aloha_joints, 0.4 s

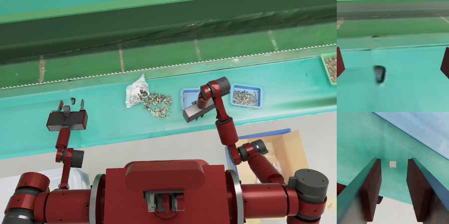R joints 131 -97 -107 -83 7 125 -6, 404 -160 24, -1 0 -100, 47 -88 0, 24. L joints -64 -91 104 -131 25 39 -18, 470 434 80, 93 2 -37, 2 -100 0, 92. Camera -13 -7 1289, 33 -1 -94, -3 -100 0
[-1.122, -1.583, 1.822, -2.283, 0.432, 0.681, -0.322, 1.00, 2.295, -1.694, -1.871, -1.450, 0.129, 2.180, -0.109, 0.26]

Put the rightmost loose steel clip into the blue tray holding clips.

[-1.122, -1.583, 1.822, -2.283, 0.432, 0.681, -0.322, 1.00, 2.292, -1.692, -1.872, -1.448, 0.129, 2.176, -0.111, 0.26]
